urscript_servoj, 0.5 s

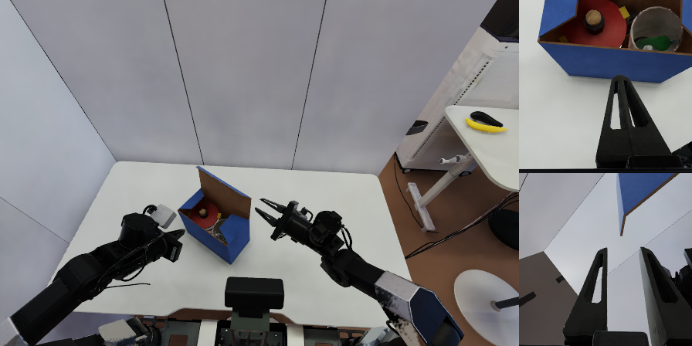R joints 42 90 -53 -39 16 138, 290 -10 286, 53 85 0, -63 40 -66, 27. L joints -34 68 -69 39 7 -4, 228 207 226, 68 -35 -64, -46 -89 0, 0. Camera -45 -3 853, 62 1 -78, 5 -100 3
servoj([0.7373, 1.5703, -0.9285, -0.6778, 0.2739, 2.4122]) # right
rq_move(185) # right
servoj([-0.5977, 1.1844, -1.1956, 0.6740, 0.1146, -0.0631]) # left
rq_move(255) # left

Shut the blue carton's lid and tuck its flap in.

servoj([0.7591, 1.6575, -1.0227, -0.6731, 0.2521, 2.4242]) # right
rq_move(184) # right
